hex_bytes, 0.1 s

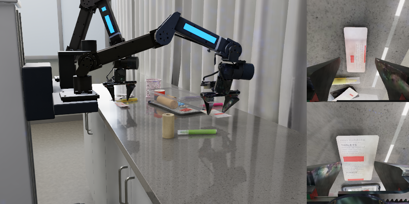R 243 267 1099, -14 95 27, -92 -2 -39, 67. L -159 276 1401, -1 100 0, -88 -1 -47, 68. Camera 311, 0 20 98, 100 0 0

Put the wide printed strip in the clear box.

7B281279E82F82D8DE63E8008008008008008002FC
